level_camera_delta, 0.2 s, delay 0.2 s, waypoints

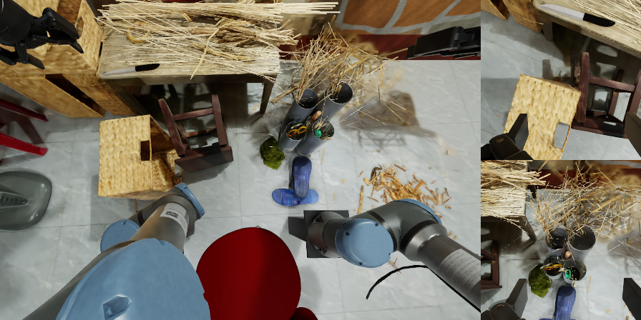R 371 324 295, -2 86 51, 100 2 2, 88. L -412 399 345, -6 97 23, 90 -5 43, 88. Camera 1183, 1 97 24, 100 -1 0

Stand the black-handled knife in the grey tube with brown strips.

L471550560487461506500
